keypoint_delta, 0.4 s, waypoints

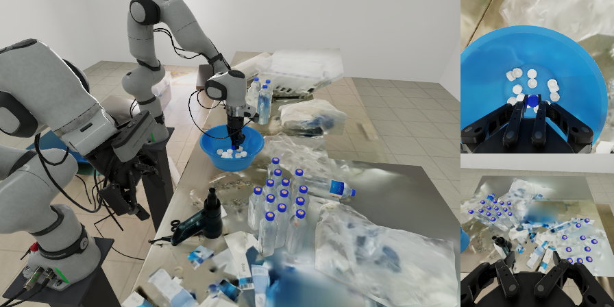R -159 419 398, 48 88 -7, -13 -1 -99, 90. L 24 733 1063, 0 100 0, 48 0 -88, 27. Camera 816, 0 59 81, 100 0 0

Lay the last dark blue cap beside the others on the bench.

L469446555480500523519500479
